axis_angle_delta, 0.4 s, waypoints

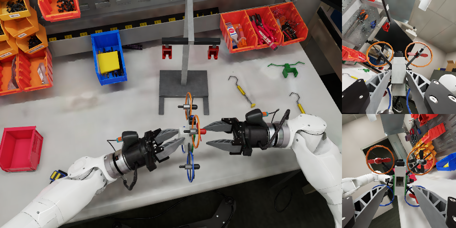R 359 -79 217, 16 98 11, 88 -9 -46, 58. L 373 -2 224, 8 -94 34, -87 10 47, 31. Camera 85 87 916, 46 -10 -88, -22 -98 0

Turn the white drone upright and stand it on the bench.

right position: 0.0 0.0 0.0; rotation: 0.78 0.12 -0.61 0.1; gripper: 5.7
left position: 0.0 0.0 0.4; rotation: -0.62 -0.78 -0.06 0.6; gripper: 0.0
